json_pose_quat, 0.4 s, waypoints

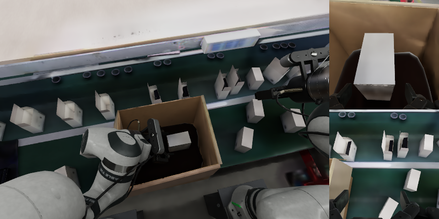R 344 -368 381, 45 0 -89, -2 -100 -1, 89. L 295 -18 172, 0 -73 -69, -100 0 0, 89. Camera 127 42 852, 44 -9 -89, -21 -98 0
{"right": {"position": [0.344, -0.368, 0.381], "rotation": [0.003, -0.973, 0.012, -0.230], "gripper": 0.089}, "left": {"position": [0.295, -0.018, 0.172], "rotation": [0.278, 0.651, -0.648, 0.281], "gripper": 0.089}}

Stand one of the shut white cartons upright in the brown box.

{"left": {"position": [0.300, -0.025, 0.171], "rotation": [0.299, 0.641, -0.641, 0.299]}}
